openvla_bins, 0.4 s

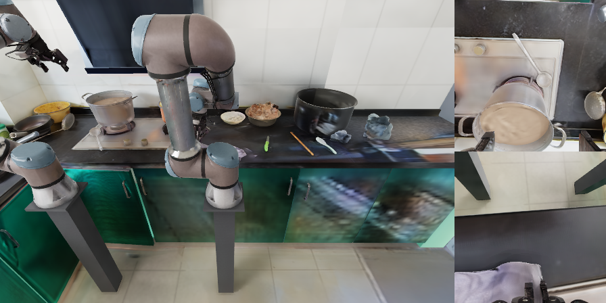R -163 -60 1166, -15 82 56, -98 -18 0, 9. L -775 -368 994, 1 46 89, -100 2 0, 88. Camera 676, 0 -83 -56

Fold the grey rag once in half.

170 101 107 130 113 146 0 128 128 128 128 128 128 255
